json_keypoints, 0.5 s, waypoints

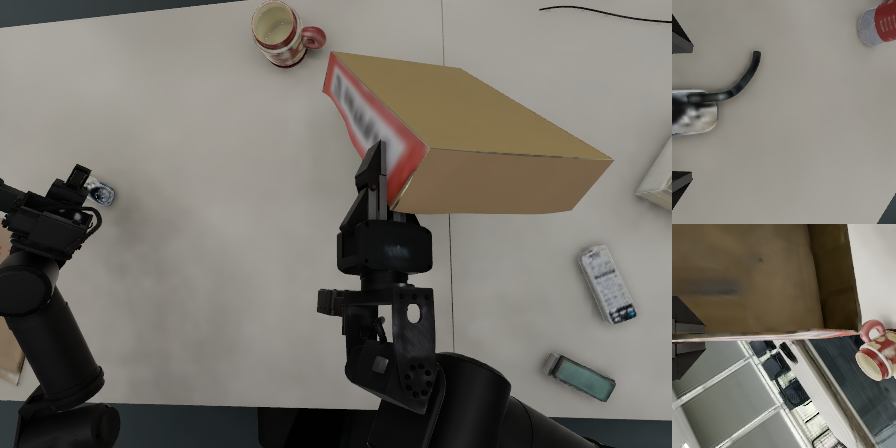R 502 -195 341, 96 0 -27, 14 85 51, 7. L 499 424 71, 34 51 -79, 84 -55 0, 84. Camera 447 -197 739, -3 13 -99, -2 -99 -13
{"right": {"points": [386.5, -195.6, 374.3, 500.0, -206.5, 334.5, 503.8, -183.6, 348.4]}, "left": {"points": [458.0, 362.3, 165.8, 542.1, 395.1, 71.1, 455.2, 452.3, 70.9]}}

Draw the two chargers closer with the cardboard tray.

{"right": {"points": [382.7, -196.2, 410.6, 496.8, -187.6, 373.4, 497.9, -171.9, 385.7]}, "left": {"points": [458.0, 362.4, 165.8, 542.5, 394.9, 71.2, 455.0, 452.5, 70.9]}}
